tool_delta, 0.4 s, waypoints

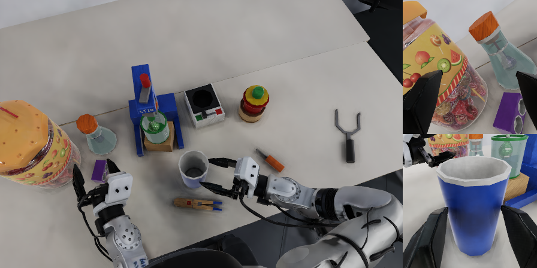R 15 603 165, -96 8 27, 28 7 96, 49. L -237 577 172, -45 1 89, 70 63 34, 68. Camera 680, 0 92 40, 100 0 0

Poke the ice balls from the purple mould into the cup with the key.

R496500499500498501513 L489513515448495547499
